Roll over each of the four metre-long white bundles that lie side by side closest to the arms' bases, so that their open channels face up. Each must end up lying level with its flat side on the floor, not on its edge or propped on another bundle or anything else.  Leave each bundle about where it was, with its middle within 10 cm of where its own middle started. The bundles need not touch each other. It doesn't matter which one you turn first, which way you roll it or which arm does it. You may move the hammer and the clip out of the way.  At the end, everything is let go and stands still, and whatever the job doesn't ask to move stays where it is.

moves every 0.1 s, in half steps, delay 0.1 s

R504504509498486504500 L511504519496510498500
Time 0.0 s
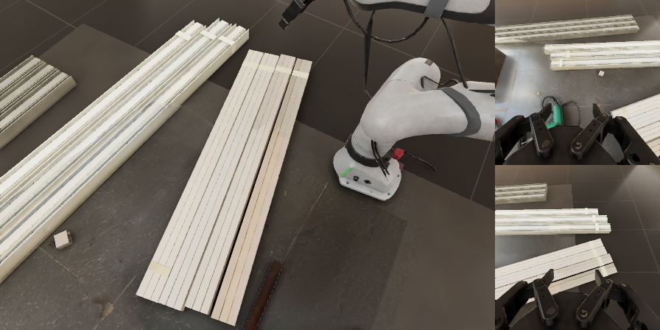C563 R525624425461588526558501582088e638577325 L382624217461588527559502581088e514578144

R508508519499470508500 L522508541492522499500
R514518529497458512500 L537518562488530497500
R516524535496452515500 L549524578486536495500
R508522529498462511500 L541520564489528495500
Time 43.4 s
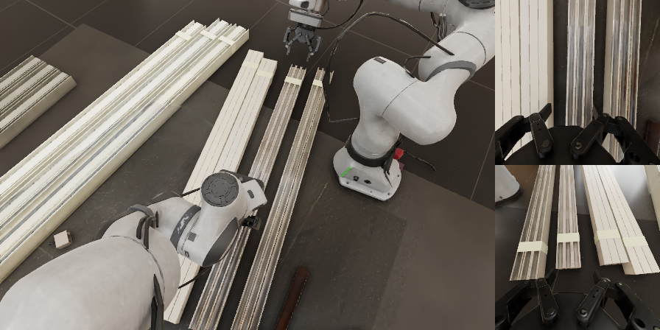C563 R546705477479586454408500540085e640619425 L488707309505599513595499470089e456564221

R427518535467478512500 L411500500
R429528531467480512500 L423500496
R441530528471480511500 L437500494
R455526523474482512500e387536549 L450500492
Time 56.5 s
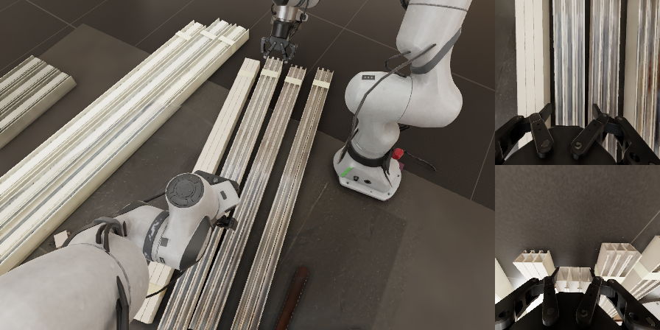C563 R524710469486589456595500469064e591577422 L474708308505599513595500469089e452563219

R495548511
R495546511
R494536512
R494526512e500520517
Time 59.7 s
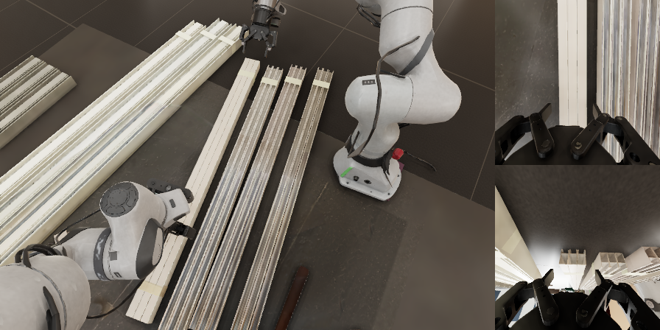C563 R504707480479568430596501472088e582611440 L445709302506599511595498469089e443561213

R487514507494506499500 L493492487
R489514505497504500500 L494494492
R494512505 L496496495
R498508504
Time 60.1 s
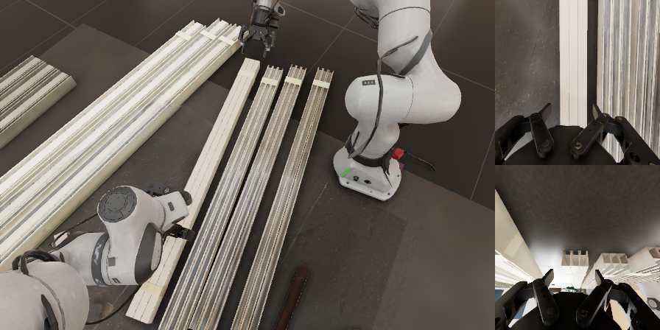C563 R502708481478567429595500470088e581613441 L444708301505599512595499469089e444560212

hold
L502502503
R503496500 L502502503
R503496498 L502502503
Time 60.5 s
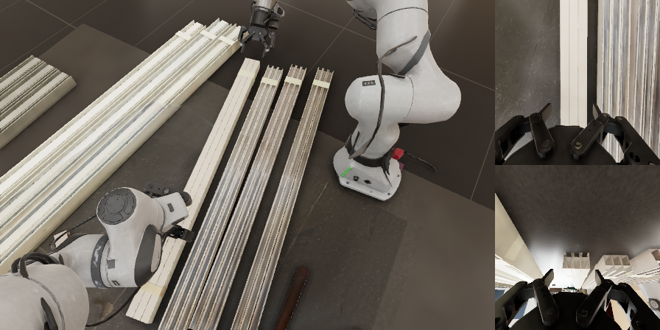C563 R502709482477567429595500470088e580614441 L444707300504599513595500469089e444560211

R503498498
R503498498
R503498498
R503498498
R503498498
R503498498
R503498498
R503498498
R503498498
R502500496
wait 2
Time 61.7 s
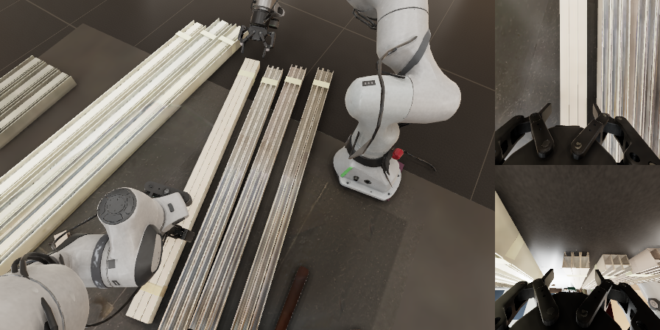C563 R502709481478567429595500470088e580614441 L444708300504599513595500469089e444560211

hold
hold
hold
hold
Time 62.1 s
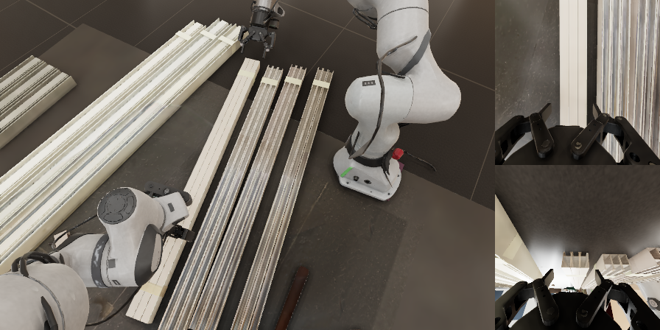C563 R502709481478567429595499470088e580613441 L444708301505599513595499469089e444560212

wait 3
R499524496
R499548491
R497560482
R494564477
R489550478
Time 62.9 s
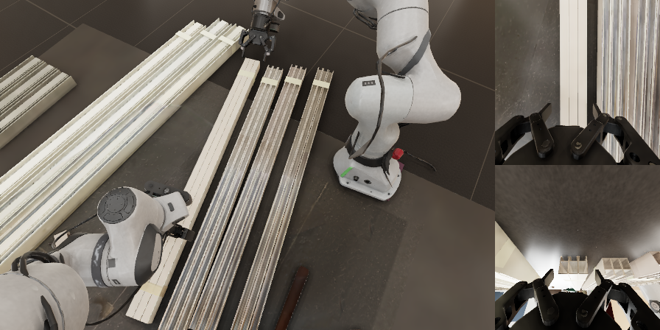C563 R503713479479567429595498470088e580614441 L444708301505599513595499469089e444560212

R489536481
R489522485
R491512487
R490508490501500504460 L502500499
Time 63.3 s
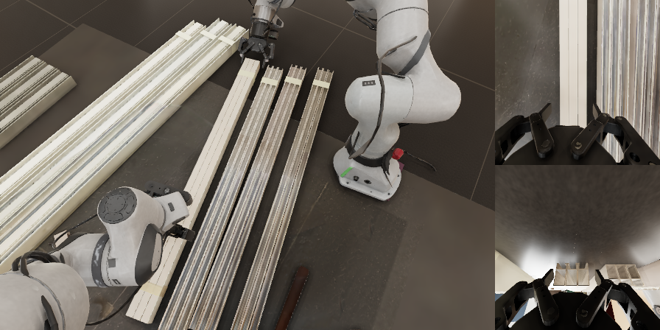C563 R502718476479567429595498469088e580614441 L444708301505599513595499469089e444560212

R491504491501500504460
R493500497501500504460
R494496502502500503460
R498496504502498503460 L499498498
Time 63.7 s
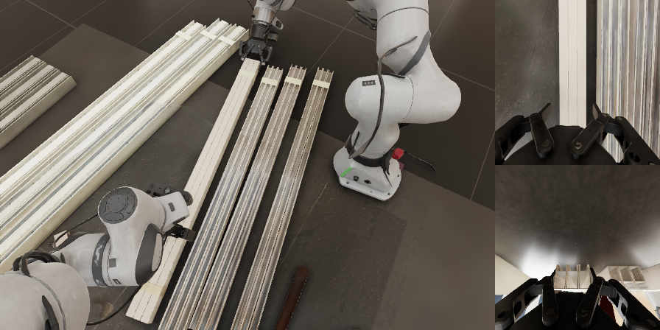C563 R501719475478567429595498469065e581614441 L445708301505599513595499469089e444560212

R500494503501498502460
R500468500498498504460
R499440498494498505460
R496412488486498508490
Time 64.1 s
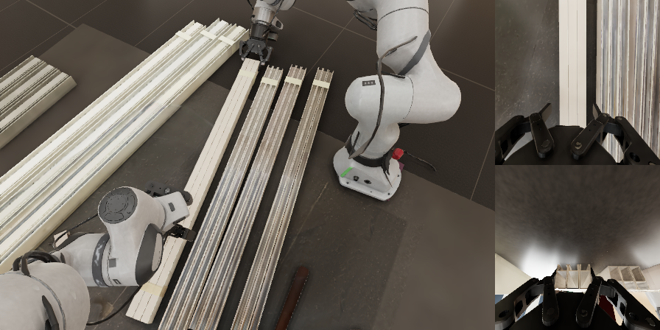C563 R501719475478567429595499469064e581614441 L445708301505599513595499469089e444560212

R492386479477498509490e524488500
R491384474475498510490e524492500
R485382462469498512490
R480384452464498511490
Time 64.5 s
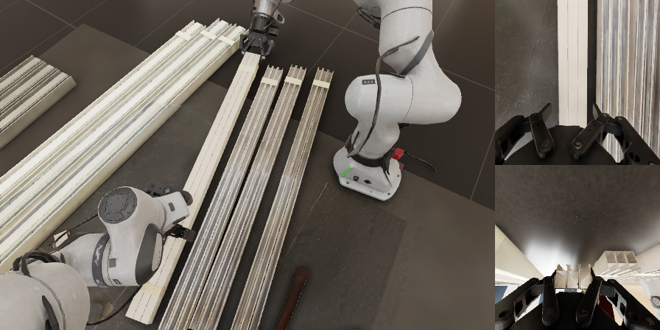C563 R501709474476562425595500469064e583612441 L445708301505599513595499469089e444560212

R477392450462498512490
R473390445458498513490 L497498500
R472390444455500516490 L493498500
R475406452461500514490 L493498500
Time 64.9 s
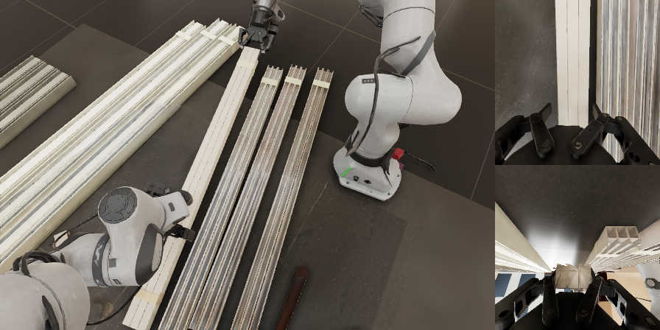C563 R499697468474549417595500469064e585612441 L445708301505599513595499469089e444560212

R476416453456500514490 L490498503
R478422452450500516490 L484498504
R476434453447500516490 L481498504
R478446459448500517490 L481500504
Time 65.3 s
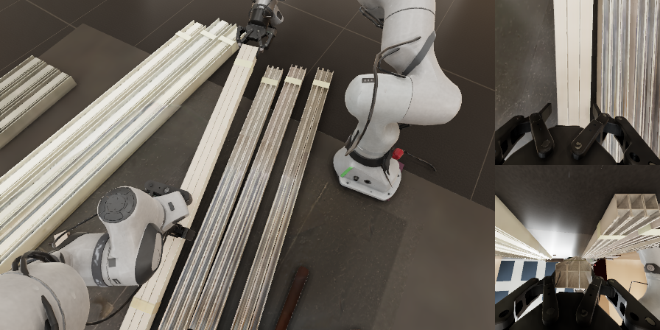C563 R497688461471533410595500470064e586614441 L444707301505599513595499470089e444560212

R482458476471492548490e517586513 L484502502
R486462488494486581490 L487502499
R492462499515480617490 L492502499
R498466504529476637490 L492502499
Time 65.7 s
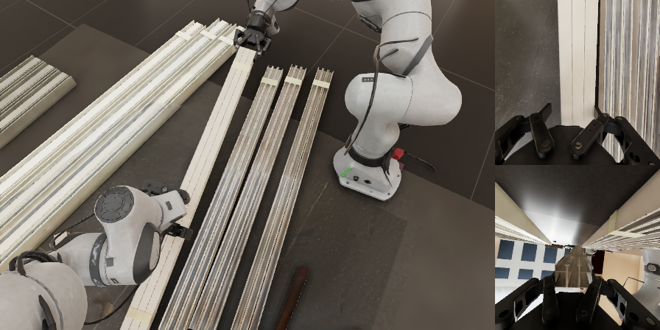C563 R495686456469519407594519473064e587622443 L443707302504599513595500470089e444560212

R505470506538474648490 L491502501
R507478507541472653490 L491500501
R512484506545472655490 L490500503
R515490507547472654490 L490498503
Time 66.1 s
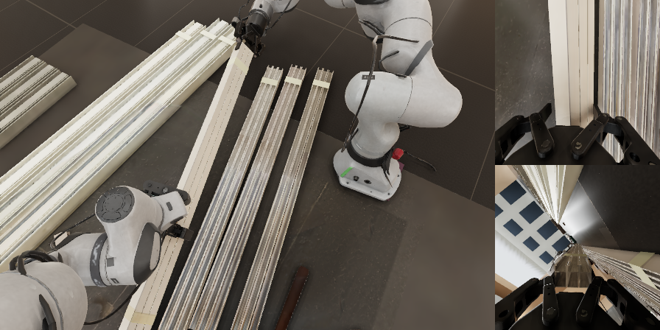C563 R493683456468515406559581493064e592629443 L443708301505599513595499469089e443561212

R515492507547474654490 L496500501
R516494508548474653490
R514494509548474653490e505544496
R511494512548476655490e500538497
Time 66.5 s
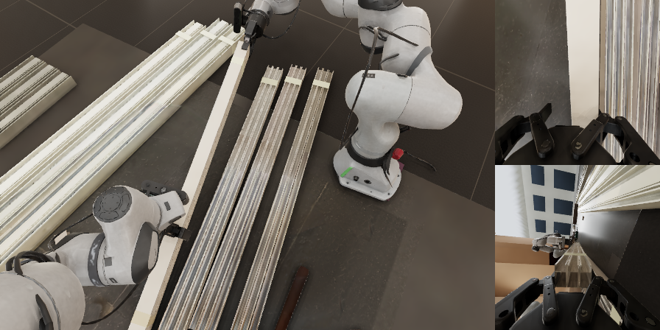C563 R493683455469514406486597519064e595636443 L442708301505599513595499469089e443561212

R511492512549476657490
R511488512550476659490
R511486512547476654490
R513486511542478647490e504536495
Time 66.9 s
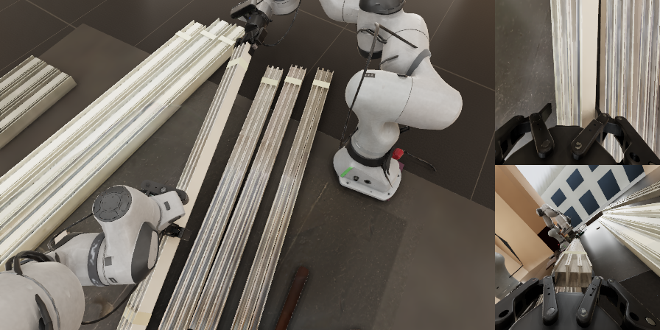C563 R493684456470516406423553534064e595640443 L442708301505599512595499469089e443561212

R518494522537480599490e500504500
R524502530534486554490
R527518545537490520490
R529534558541494502490
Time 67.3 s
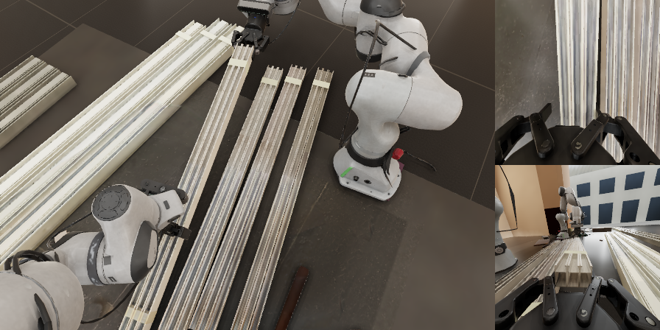C563 R494686457469519407406506532064e595642443 L442707302505599513595499470089e443561212

R530548569545496494490e485432506
R529554575546496492490e482428506 L503502498
R522542565540498494490 L503502498
R517534562539498492490 L503502498
